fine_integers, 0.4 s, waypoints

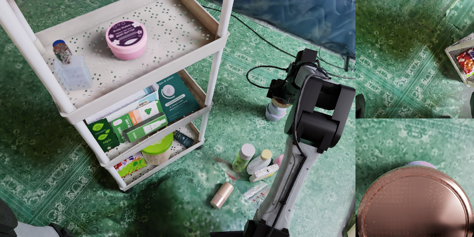R 485 -444 146, 30 -13 -95, -41 -91 -1, 82. L 269 395 489, 46 -1 -89, 2 -100 2, 98. Camera -35 -34 945, 49 -2 -87, -4 -100 0
48477,-44444,14641,29729,-6332,5025,8226,26950,39519,48889,30385,326,7376,9809

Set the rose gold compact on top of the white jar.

48254,-45484,12154,29641,-6623,4829,7818,26952,39515,48910,30382,330,7388,9820
